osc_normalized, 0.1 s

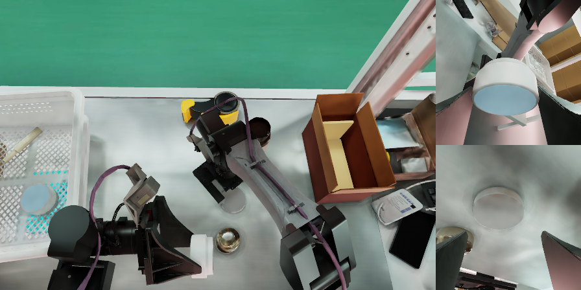R 362 -57 62, 3 2 -100, 60 -80 0, 86. L 194 36 258, -1 -100 -1, -63 0 78, 72. Camera 149 0 786, 43 -3 -90, -6 -100 0

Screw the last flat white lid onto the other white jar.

[-0.004, 0.004, -0.015, 0.000, 0.000, 0.000, -1.00, 0.000, 0.000, 0.000, 0.000, 0.000, 0.000, 0.30]
